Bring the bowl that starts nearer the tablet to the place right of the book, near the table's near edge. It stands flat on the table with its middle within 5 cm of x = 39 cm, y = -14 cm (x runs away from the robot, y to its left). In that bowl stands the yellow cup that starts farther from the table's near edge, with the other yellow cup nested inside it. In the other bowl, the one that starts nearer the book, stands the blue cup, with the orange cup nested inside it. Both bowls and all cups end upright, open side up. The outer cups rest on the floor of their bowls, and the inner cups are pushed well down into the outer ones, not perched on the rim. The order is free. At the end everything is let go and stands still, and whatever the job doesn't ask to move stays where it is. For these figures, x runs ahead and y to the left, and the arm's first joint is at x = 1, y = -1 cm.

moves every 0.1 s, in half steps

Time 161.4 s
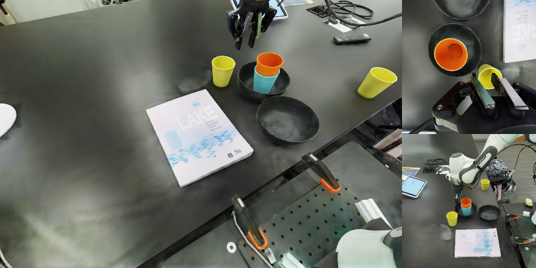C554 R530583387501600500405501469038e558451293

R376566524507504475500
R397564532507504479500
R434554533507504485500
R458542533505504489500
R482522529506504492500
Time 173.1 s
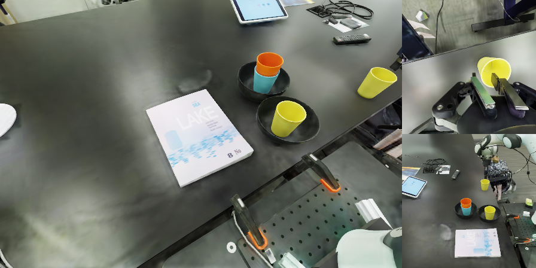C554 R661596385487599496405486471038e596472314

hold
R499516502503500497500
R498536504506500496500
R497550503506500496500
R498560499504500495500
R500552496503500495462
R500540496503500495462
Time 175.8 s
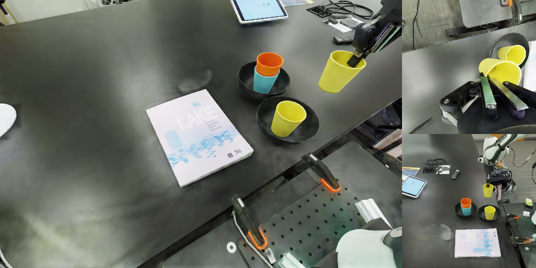C554 R593574355487599493405485471006e583438267

R344502403505500498495
R364508413505500498495
R400514431505502498495
R430516446505502498495
R460512462
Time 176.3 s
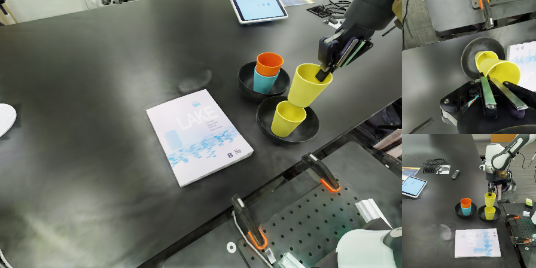C554 R572576344487599494406486470006e583437256

R479508475
R489504482
R492502485
R492500485
R490500484
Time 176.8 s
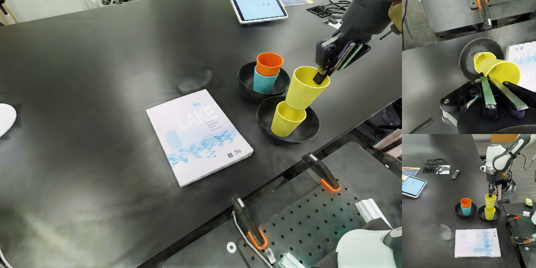C554 R570577343487599495405486471006e583437255

R492500485
R493500490
R498500495
hold
hold
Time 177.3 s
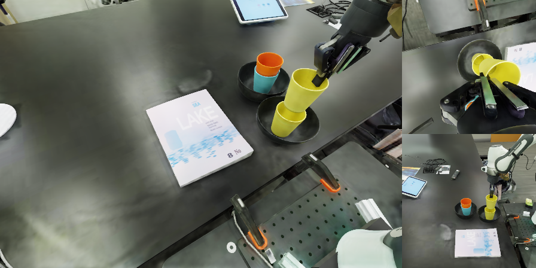C554 R569577341487599496405487471006e584437253

R504500502
hold
hold
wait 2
R503524508
R508548512
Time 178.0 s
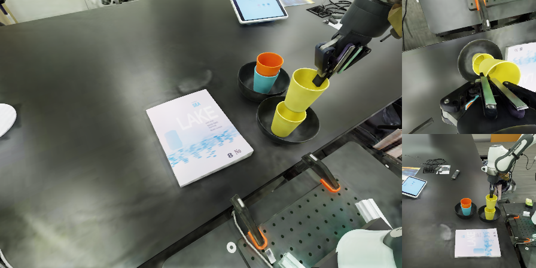C554 R570577341487599497405487471006e584437254

R508578510
R506600507
R503604503
R505598504
R506578505
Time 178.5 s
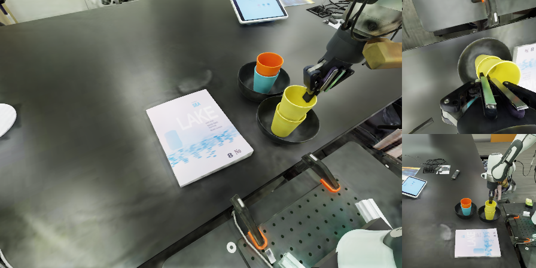C554 R570591341487599497405487472006e578438267

R506558507
R504536511
R500522513
R501520507
R501522507
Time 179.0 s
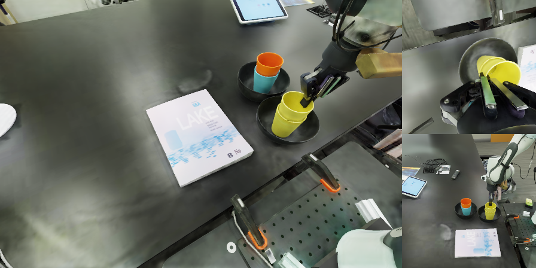C554 R570595342487599497405487471006e576439273

R501520507498498499533
R501518507498498499533
R504494506498498499531
R506468507498498499522
R506420507500500500540
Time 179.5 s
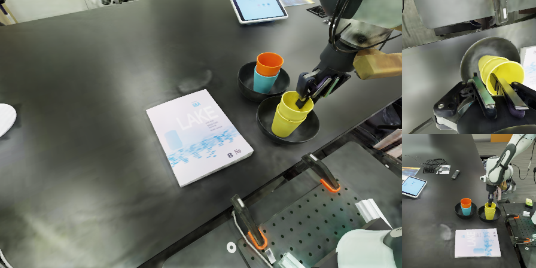C554 R571595343489599496406488469036e575440273

R508380502499502502540
R506356496500504504540
R507346490499504506540
R506366483500504504531
R505390480499504502523
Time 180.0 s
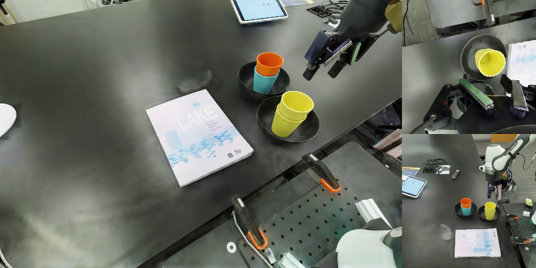C554 R571575345487599497406487469079e584437256

R506430478498504499514
R506458478496502498505
R508478482
R510486483
R510488483
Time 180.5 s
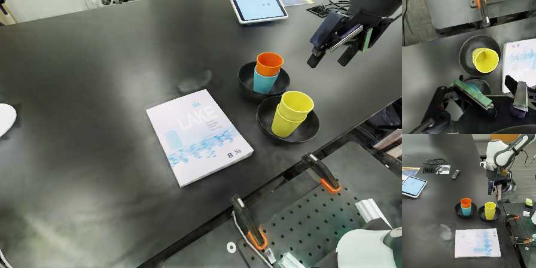C554 R570570345486599497406486469089e586437249

R510488483
R509488486
R506488492
R502490496
R501496498
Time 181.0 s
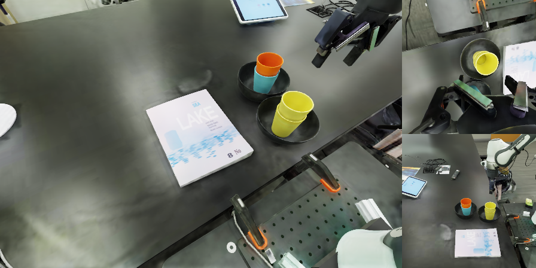C554 R572568343488599496405487470089e586437247

hold
hold
R498504499
R499504497
R501504498
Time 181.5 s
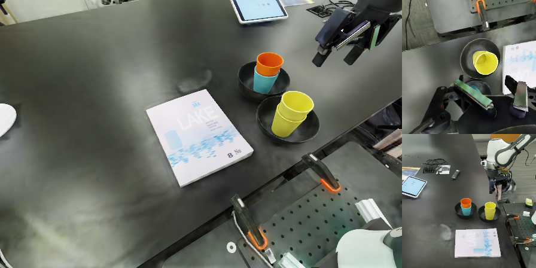C554 R571568343488599496405487470089e586437247

R501504498
R500504500
hold
hold
hold
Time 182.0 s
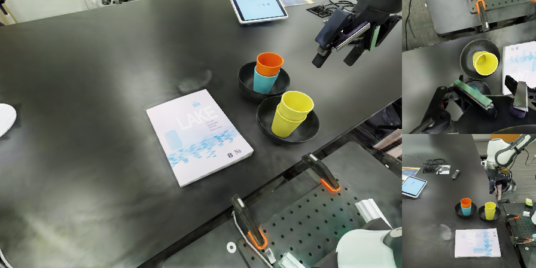C554 R571568343488599496405487470089e586437247

hold
hold
hold
hold
hold
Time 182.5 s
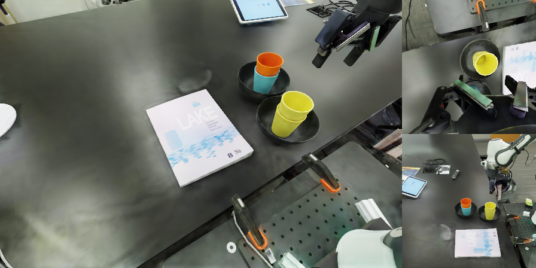C554 R571568342488599495405487470089e586437247

done
